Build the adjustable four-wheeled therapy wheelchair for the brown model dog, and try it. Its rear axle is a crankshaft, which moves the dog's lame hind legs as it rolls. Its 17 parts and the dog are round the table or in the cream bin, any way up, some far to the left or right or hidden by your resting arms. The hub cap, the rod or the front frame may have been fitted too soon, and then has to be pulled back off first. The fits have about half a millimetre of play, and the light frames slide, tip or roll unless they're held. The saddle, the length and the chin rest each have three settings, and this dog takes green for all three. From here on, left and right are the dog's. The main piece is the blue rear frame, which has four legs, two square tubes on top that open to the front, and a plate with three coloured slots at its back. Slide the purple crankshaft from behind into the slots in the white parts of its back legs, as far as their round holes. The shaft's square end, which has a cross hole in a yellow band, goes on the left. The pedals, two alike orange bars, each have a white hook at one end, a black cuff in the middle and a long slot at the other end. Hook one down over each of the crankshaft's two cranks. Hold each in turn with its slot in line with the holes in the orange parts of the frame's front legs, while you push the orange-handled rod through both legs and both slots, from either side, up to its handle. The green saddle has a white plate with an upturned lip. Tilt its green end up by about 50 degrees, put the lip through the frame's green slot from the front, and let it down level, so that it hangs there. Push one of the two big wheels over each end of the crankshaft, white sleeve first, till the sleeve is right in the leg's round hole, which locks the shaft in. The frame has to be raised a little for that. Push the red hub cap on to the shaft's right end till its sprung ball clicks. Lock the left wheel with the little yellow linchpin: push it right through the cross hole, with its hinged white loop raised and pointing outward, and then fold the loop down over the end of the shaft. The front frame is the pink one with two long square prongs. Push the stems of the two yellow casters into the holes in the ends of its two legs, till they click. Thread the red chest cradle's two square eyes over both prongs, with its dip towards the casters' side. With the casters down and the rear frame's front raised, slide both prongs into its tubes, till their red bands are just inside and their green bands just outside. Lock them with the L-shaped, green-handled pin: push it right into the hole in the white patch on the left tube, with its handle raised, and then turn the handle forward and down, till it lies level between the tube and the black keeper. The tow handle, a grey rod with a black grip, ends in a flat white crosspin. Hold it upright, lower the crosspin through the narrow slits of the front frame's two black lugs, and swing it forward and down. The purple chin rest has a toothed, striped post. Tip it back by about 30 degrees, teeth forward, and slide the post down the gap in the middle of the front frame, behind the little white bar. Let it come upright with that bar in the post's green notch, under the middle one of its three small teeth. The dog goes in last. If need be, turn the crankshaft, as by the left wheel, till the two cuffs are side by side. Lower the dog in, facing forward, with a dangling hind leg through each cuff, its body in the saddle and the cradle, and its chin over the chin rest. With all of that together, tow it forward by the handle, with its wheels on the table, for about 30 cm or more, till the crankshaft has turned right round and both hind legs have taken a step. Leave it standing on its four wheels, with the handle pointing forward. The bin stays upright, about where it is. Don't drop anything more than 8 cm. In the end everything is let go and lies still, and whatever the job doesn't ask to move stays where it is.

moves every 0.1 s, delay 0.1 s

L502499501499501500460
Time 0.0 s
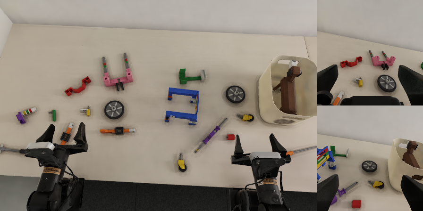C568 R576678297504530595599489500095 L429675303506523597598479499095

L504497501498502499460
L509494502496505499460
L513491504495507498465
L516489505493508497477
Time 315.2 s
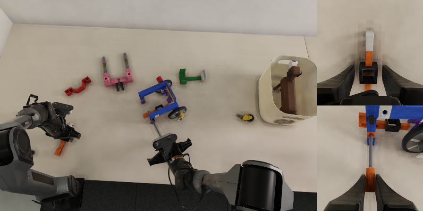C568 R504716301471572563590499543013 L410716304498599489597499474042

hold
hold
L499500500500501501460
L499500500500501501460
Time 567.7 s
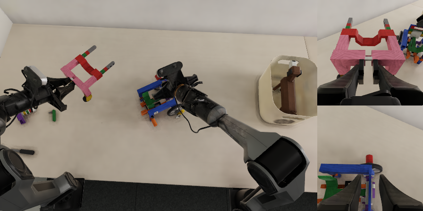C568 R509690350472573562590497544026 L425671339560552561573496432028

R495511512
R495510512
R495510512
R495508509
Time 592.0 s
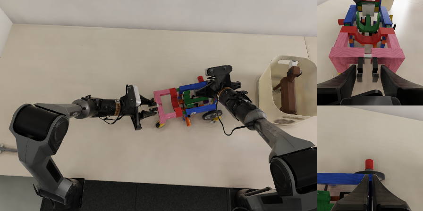C568 R548695351483572567598502521004 L494700328584551517522496402038

hold
hold
hold
R501501500500500500514
R501501500500500500509
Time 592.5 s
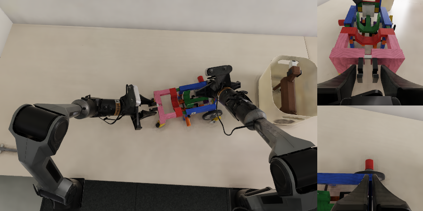C568 R548696351484572567598503521006 L494700328584551517522496402038

R500500500500500500505
R499495501
R499494502
R500494502
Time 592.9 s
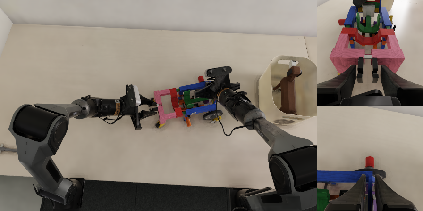C568 R549697351484573566598503521013 L494700328584551517522496402038

R500494502
R499495501
R499495501
R500496501
R500497501
hold
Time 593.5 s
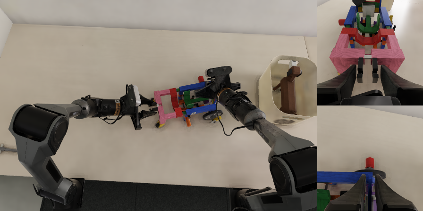C568 R549696351484573567598503521013 L494700328584551517522496402038

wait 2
L498498500
R500498500 L496497499
R501497498 L492495497
R501496496 L487494495
R502494492 L484491493
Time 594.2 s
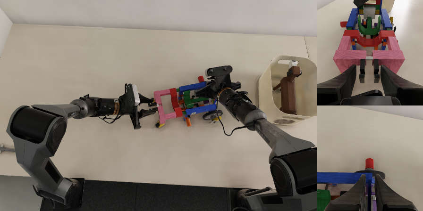C568 R549695351484572567598502521012 L492698329585550518522498402038

R503492488 L484489492499500500500
R504491485 L485483499500497499512
R504491484 L486479505501494498512
R504488484499500500500 L479483523500486499507
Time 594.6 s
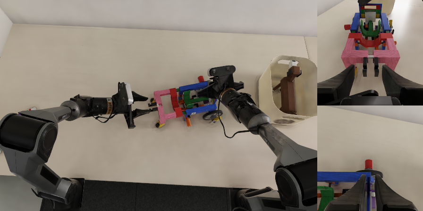C568 R550690348484571569598502520012 L488692329585548522524500403048

R505485484 L471489537499479501500
R511477480500501500500 L460497550498472503500
R516471476500502499500 L453499559498467503500
R526468467499504498500 L446500559497465503500
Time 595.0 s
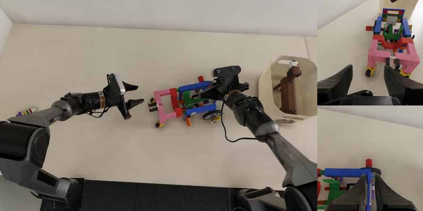C568 R551680343484570570598502520012 L478689342576550542548501412049

R533468459497505497500 L442500557496465502500
R535472450495505498500 L437502551495464502500
R533476444494504498500 L434503546494464501500
R526486438492501499500 L430505539493464500500
